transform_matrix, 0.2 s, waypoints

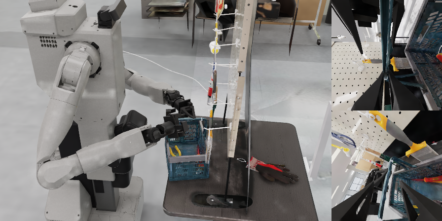R 457 -126 273, 64 75 -15, 28 -42 -86, 63. L 497 -72 256, 55 -84 -1, -1 1 -100, 12. Camera 523 -1534 1299, -9 82 -56, 99 11 0
right matrix: 0.714 0.284 0.640 0.457 -0.508 -0.418 0.753 -0.126 0.481 -0.863 -0.154 0.273; gripper: 0.063
left matrix: -0.838 -0.007 0.546 0.497 -0.546 0.005 -0.838 -0.072 0.003 -1.000 -0.008 0.256; gripper: 0.012

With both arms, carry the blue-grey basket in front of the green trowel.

right matrix: 0.782 0.216 0.585 0.445 -0.520 -0.293 0.803 -0.127 0.344 -0.932 -0.117 0.267; gripper: 0.064
left gripper: 0.000
